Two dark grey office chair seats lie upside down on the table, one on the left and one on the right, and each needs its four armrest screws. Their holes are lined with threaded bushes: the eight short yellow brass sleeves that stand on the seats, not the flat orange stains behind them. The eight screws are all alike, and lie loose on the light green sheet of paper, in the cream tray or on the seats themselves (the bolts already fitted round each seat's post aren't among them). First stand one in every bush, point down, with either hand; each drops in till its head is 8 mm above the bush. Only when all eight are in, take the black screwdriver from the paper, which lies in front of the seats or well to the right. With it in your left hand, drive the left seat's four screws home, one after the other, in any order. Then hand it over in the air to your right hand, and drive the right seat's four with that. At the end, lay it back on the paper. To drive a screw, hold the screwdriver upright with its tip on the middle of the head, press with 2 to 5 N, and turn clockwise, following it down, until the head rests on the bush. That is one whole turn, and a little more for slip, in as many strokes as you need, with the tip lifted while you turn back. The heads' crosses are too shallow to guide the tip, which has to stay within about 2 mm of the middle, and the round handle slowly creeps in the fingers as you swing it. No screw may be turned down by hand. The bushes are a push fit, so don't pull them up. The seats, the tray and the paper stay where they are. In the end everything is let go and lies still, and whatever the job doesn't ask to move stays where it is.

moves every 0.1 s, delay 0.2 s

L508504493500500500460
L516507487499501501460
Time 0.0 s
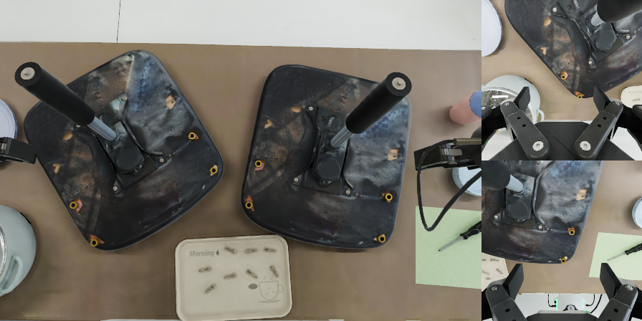C581 R592634264501600496600499501088e603581150 L398640268497600496600502492087e402582152

L527512478497504503460
L535515470496506505460
L537516463495506507470
L535515459495507509479
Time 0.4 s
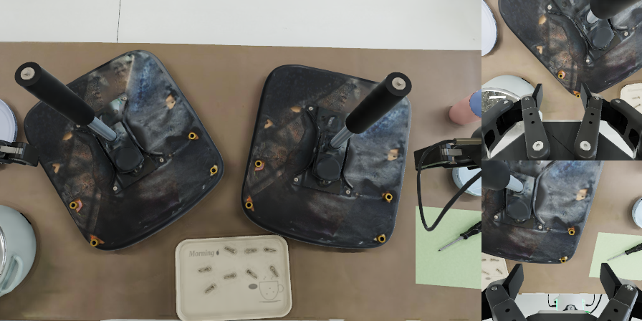C581 R592634264501600496600499501088e603581150 L403643266497600494599502489051e402582151

L531515457494508511490
L529515457493509511500
L528515458492509511500
L528516459492510511500
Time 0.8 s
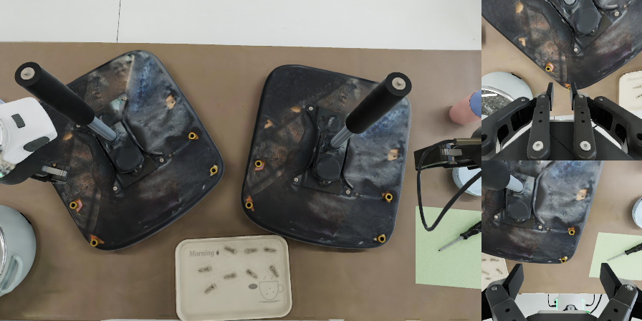C581 R592634264501600496600499501088e603581150 L415648258491599489598507479026e405582148

L527516461492510512500
L527516462492510512500
L527516462491510511500
L526517464491510511500
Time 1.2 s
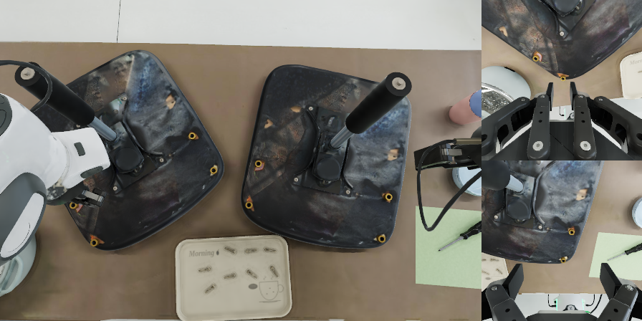C581 R592634264501600496600499501088e603581150 L426654248481596481594512467026e407581146

L526518466490509511500
L527520468490509511500
L528521470489509511500
L528522472488510510500
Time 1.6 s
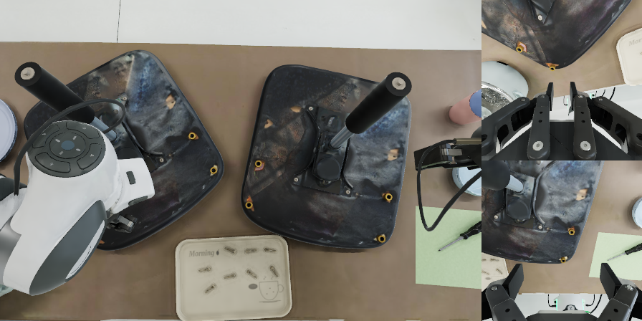C581 R592634264501600496600499501088e603581150 L435658237471592475588516456026e409582146

L528522473488510510500
L528521474488509510500
L529520475489509510500
L530520476489508509500
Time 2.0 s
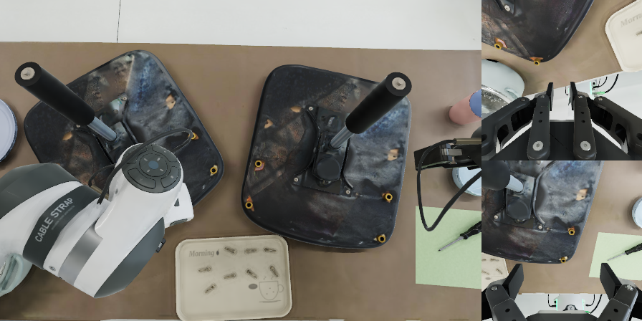C581 R592634264501600496600499501088e603581150 L445665228461586468582516444026e412583151

L531519477488508509500
L531519478488508508500
L532520479488508508500
L532520480488508508500
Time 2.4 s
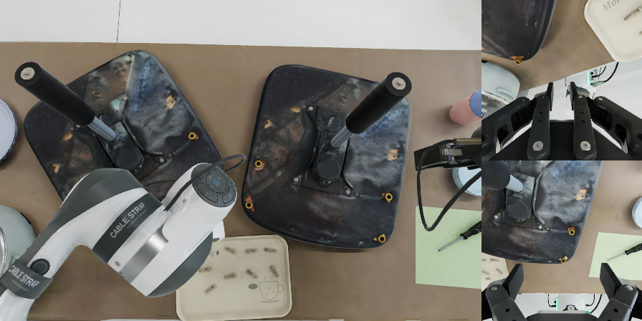C581 R592634264501600496600499501088e603581150 L454672218453579462575513435026e416585157

L532522480489507508500
L532523480489507508500
L532523481489506507500
L531525481490506507500
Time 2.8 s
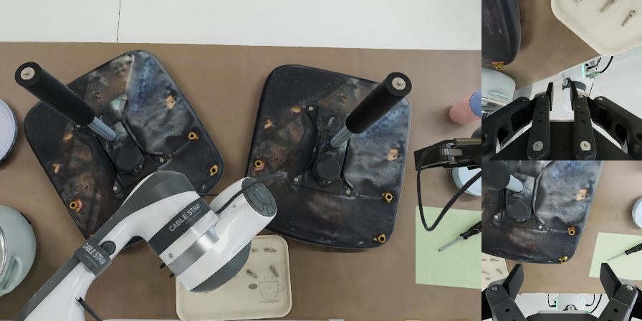C581 R592634264501600496600499501088e603581150 L463679210446572456569508428026e421589165

L531526481490505506500
L531526481491505506500
L530529482492504506500
L529530482494503505500
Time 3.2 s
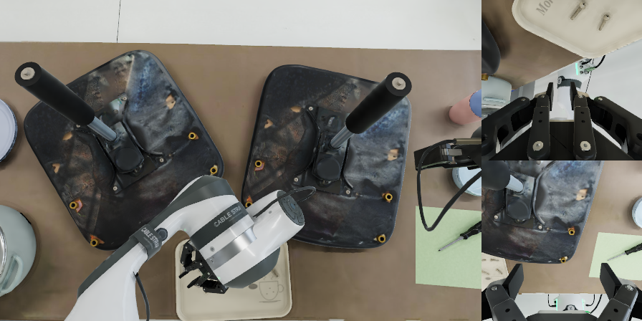C581 R592634264501600496600499501088e603581150 L472688203440565453564503423026e427595173

L527530484495502505500
L520522489497501504500
L517520493498500503500
L514518496
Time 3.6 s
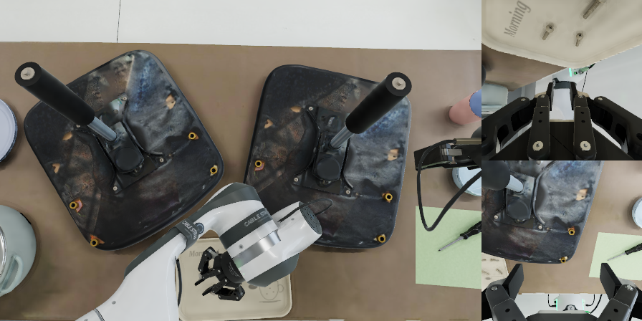C581 R592634264501600496600499501088e603581150 L480697196436559451561499421026e433602180

L512517498
L511517498
L509512499
L508511500
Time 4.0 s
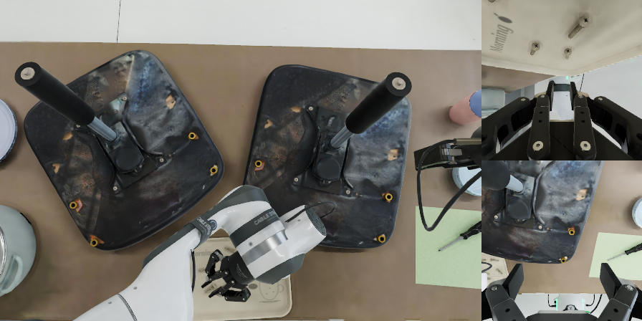C581 R592634264501600496600499501088e603581150 L482702194435557449561498421026e436606182

L507510501
L507511502
L506512502
L505510502
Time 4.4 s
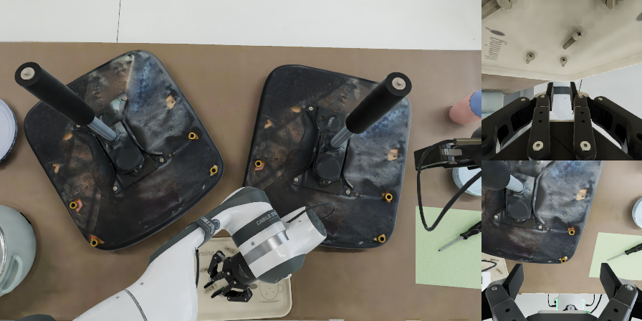C581 R592634264501600496600499501088e603581150 L484705193436557449561498421026e437608183

L505510503
L504510504503501501500
L504508504503501501500
L503506504503501501500
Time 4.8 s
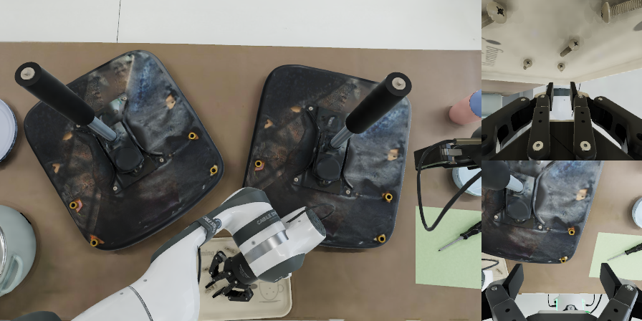C581 R592634264501600496600499501088e603581150 L484708193436557448561497421026e438609184

L503505504503501501500
L502504504503501502500
L502504504503501502500
L502504504503501502500
L503503503
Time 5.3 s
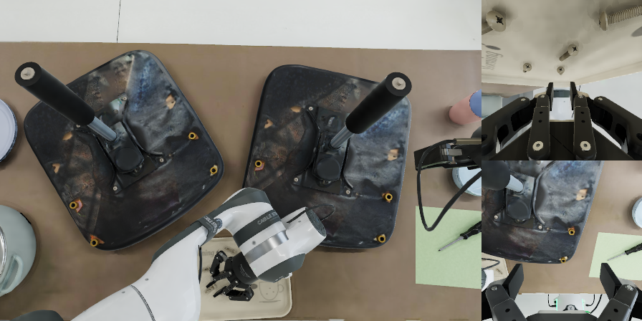C581 R592634264501600496600499501088e603581150 L485708193436557449561498421026e438609184

L503502502
L501501502
hold
L499499501
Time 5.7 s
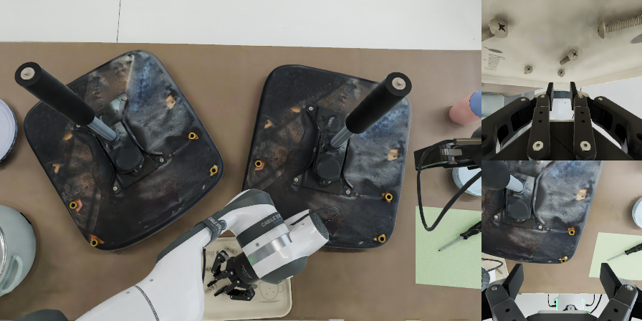C581 R592634264501600496600499501088e603581150 L485709193435558451560500420026e439610184

hold
hold
hold
hold
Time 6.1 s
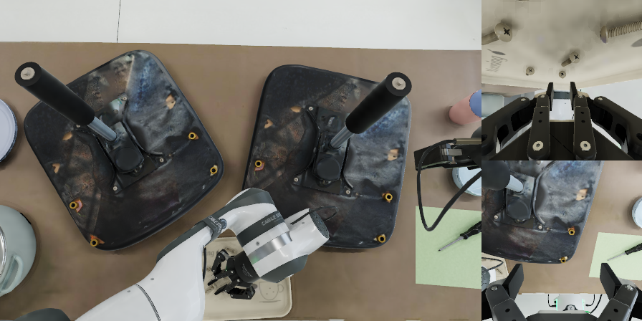C581 R592634264501600496600499501088e603581150 L485710194435558451560501420026e439610185

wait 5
L498502499
L498506498
L497509497
L496511496
L496511497
L496512497499500500500
L496513497
L496513498
L497513498
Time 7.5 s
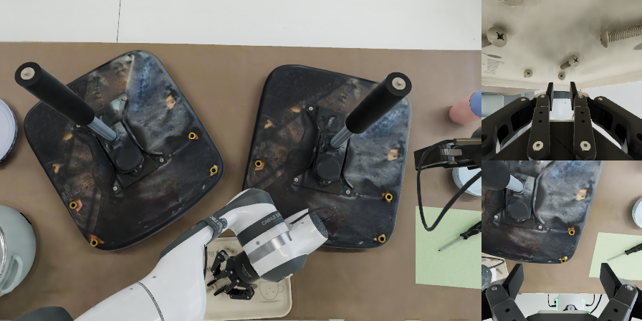C581 R592634264501600496600499501088e603581150 L485711193434556450560500420026e440611185

L498512499
L498511499
L498509500
L498508500
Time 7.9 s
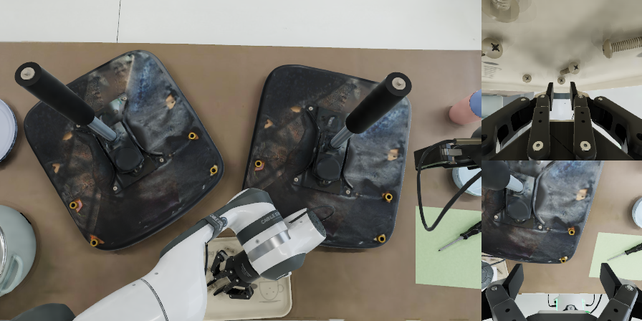C581 R592634264501600496600499501088e603581150 L484712193434555449561499420026e440612186

L498508500
L498508500
L498506500
L498504499
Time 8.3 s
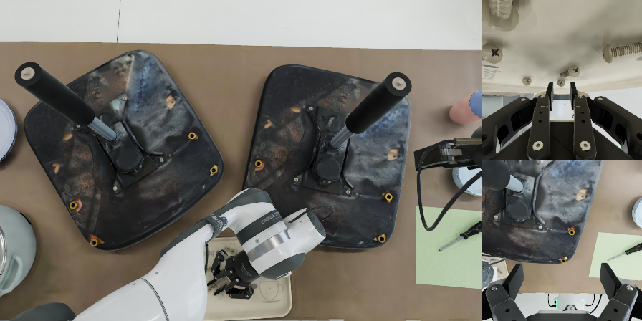C581 R592634264501600496600499501088e603581150 L485713193434556449561499421026e440612186

L498502499
L498502499
L498502499
L498502499
L498502499501500499474
L498502499501500499474
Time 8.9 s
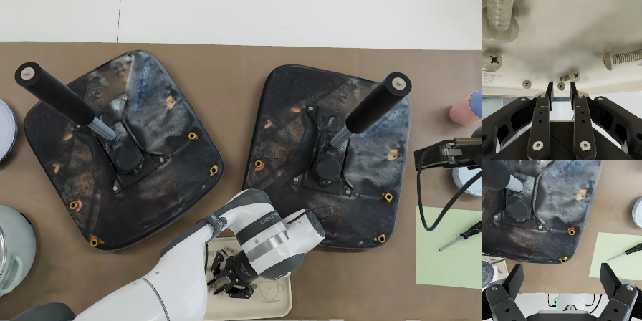C581 R592634264501600496600499501088e603581150 L484714193434556450561500420026e440612186

L498502499501500499474
L500501497500500499490
L499501497500500499492
L499501497500500499492
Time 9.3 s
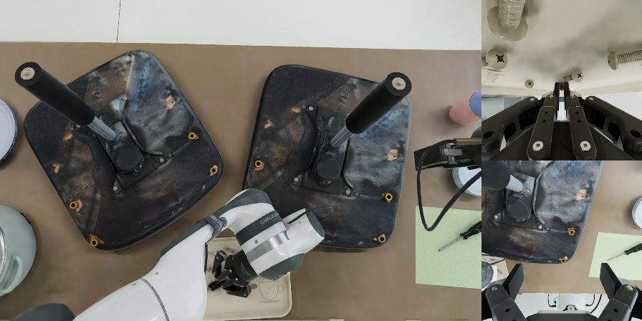C581 R592634264501600496600499501088e603581150 L484714193434557450560500420009e440612186

L499501497500500499492
L499501497
L499501497
L499501497
L499501497
L499501497
L499501497
L499501497
L499501497
L499489498
L499478499
L497458509500500498492
L495439519501500497492
L493430535503500491492
L492428548505500486492
L490440551506500482492
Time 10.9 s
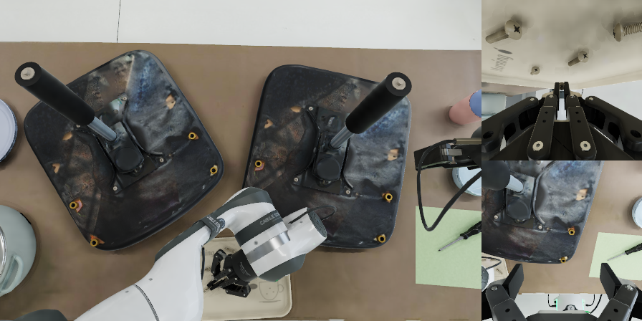C581 R592634264501600496600499501088e603581150 L484708196434558452560501420009e438609184

L488451549506501482492
L490465542506501483492
L492475539507502483492
L492481539508503482492
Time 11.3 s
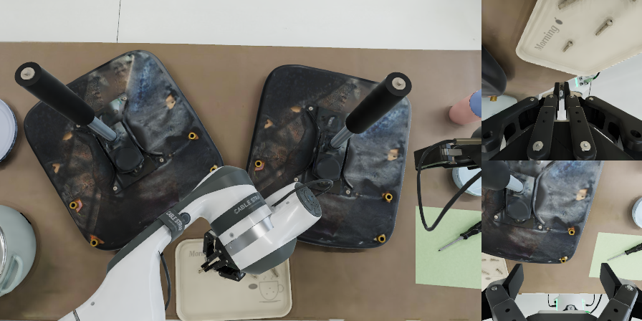C581 R592634264501600496600499501088e603581150 L481692212445572457560497420009e430600179

L492485531507503485492
L489484533508503484492
L489483534509503482492
L490485527507503485492
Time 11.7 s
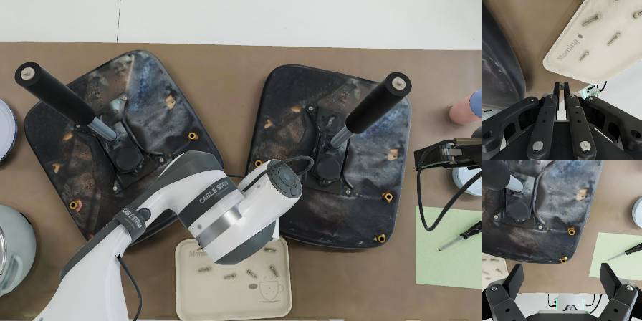C581 R592634264501600496600499501088e603581150 L481688225458583464558494419009e424595175

L489484528507502484492
L491485530508502482492
L494488522506501484492
L492488525507501482492
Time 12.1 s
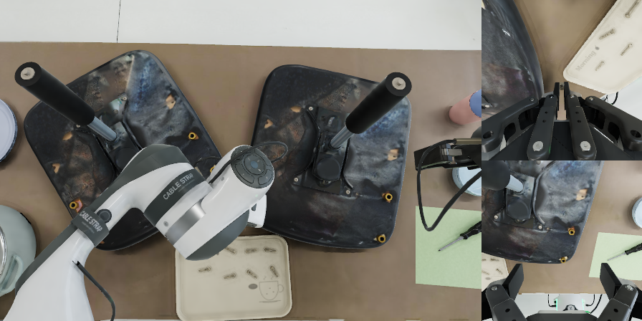C581 R592634264501600496600499501088e603581150 L478685237470592474553494416009e420592171

L492488529508501481492
L494489522506501484492
L492489525507501483492
L493490529509502481492
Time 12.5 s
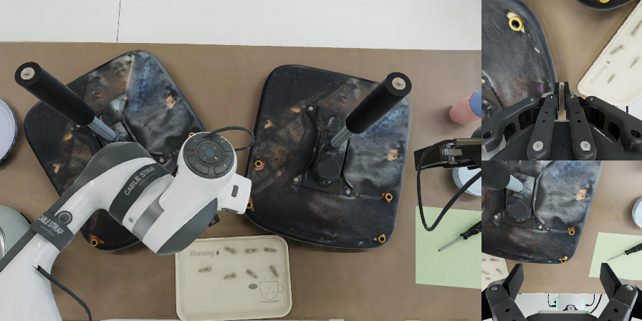C581 R592634264501600496600499501088e603581150 L477684248486598483550493414009e416589168

L496491523507502484492
L493491526508502484492
L494491529509502482492
L496491523507501484492
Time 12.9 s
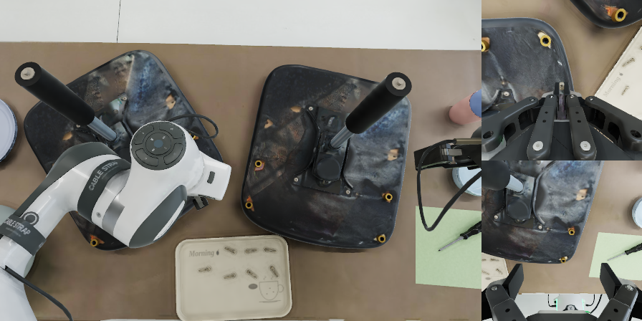C581 R592634264501600496600499501088e603581150 L475684259501600493547493412009e413587165

L493492527508501484492
L493492531510502482492
L496492526508502485492
L494494529509501484492
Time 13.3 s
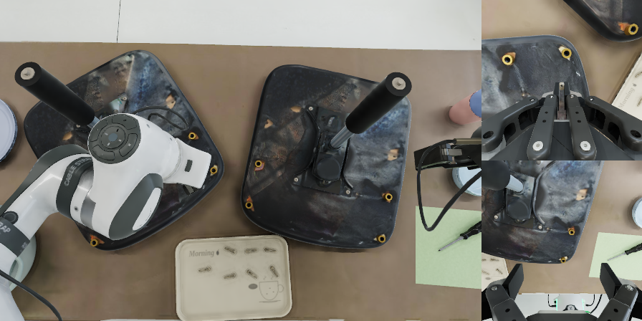C581 R592634264501600496600499501088e603581150 L474684269516599502544494410009e410587165

L495494533510501483492
L498495530509501485492
L496499532508502485492
L499501533507502486492
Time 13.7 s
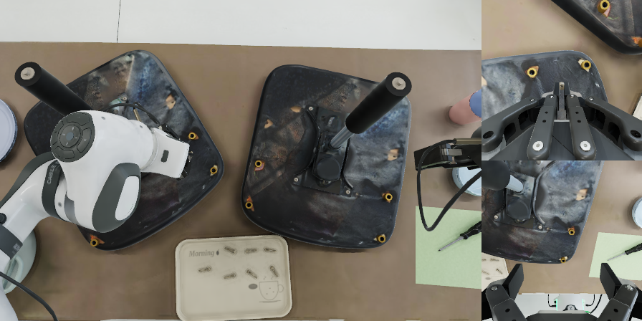C581 R592634264501600496600499501088e603581150 L472684279531594512541498409009e408587166

L502501529505501488492
L503504527503501490492
L506504524502501491492
L508500521501501492492
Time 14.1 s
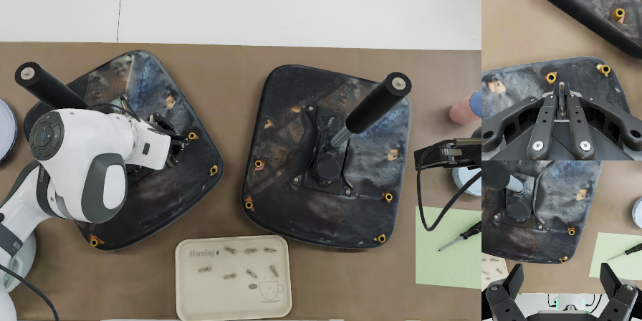C581 R592634264501600496600499501088e603581150 L469685287539590518540501408009e407588168

L509499517500500493492
L510500513500500494492
L510500511500500494492
L510501509500501494492
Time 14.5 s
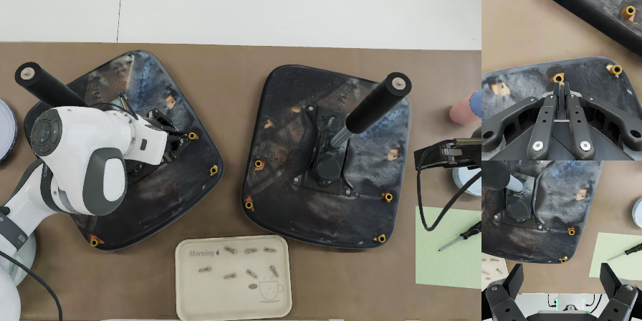C581 R592634264501600496600499501088e603581150 L468688290541589520540502408009e406590172

L510499508499501494492
L510499508499500494492
L510499508500500495492
L510498508500500495492
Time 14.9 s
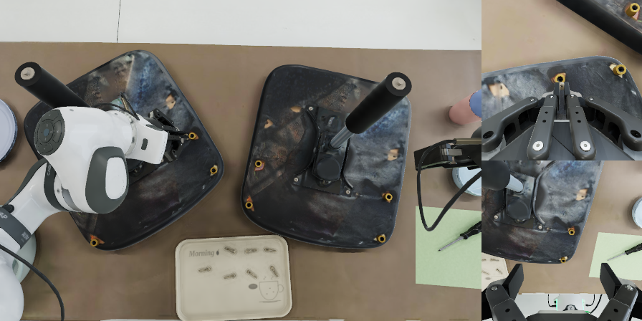C581 R592634264501600496600499501088e603581150 L468691290542589520539502408009e406590173

L510499507500500495492
L510498506499500495492
L510498506499500495492
L510496506500500495492
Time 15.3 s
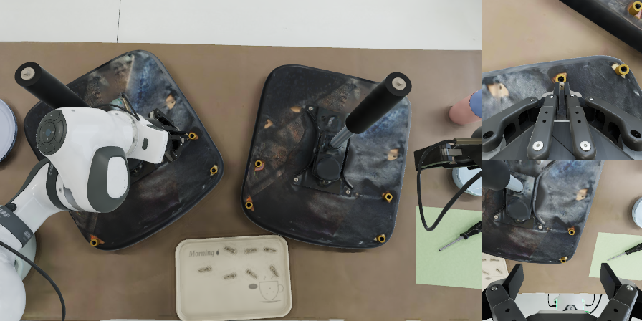C581 R592634264501600496600499501088e603581150 L468692291542589520540502408009e406591174

L510495506500500495492
L510494506500500495492
L510494505500501495492
L509495506500501496492
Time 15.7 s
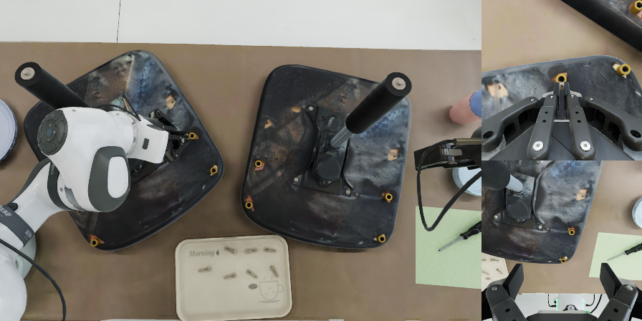C581 R592634264501600496600499501088e603581150 L468693291542588520540502408009e406591175

L506496506500500497492
L503497505
L501499503
hold
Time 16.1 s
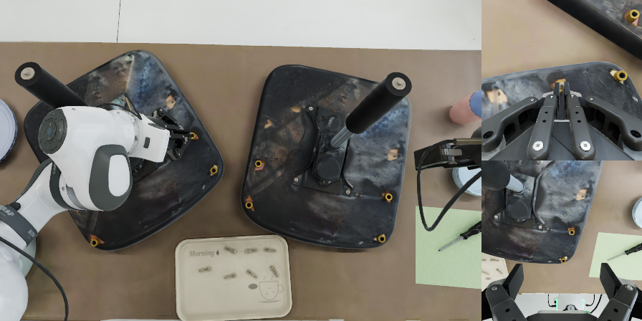C581 R592634264501600496600499501088e603581150 L470691292545587520539501408009e405591175

hold
hold
L500499498
hold
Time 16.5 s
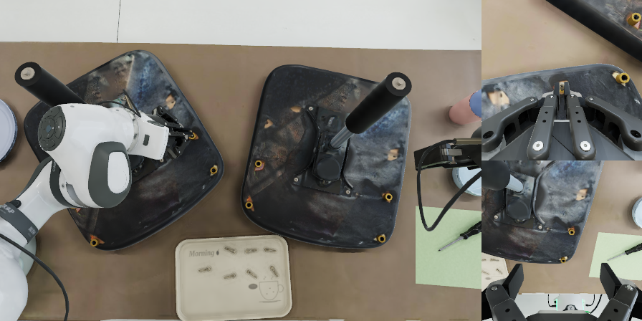C581 R592634264501600496600499501088e603581150 L470692293546587520540500408009e405592176

hold
L499499498
L499499498
L499499498
L499499498
L499500498
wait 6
L498500500
L498501501
L498502501
L498502501
L498502501
L498503501
L498503501
L499503501
L499504501
L499504500
L500504500
L500504500
L501504500
L501505500
L501505500
L501505501
L501504501
L501504502
L501504502
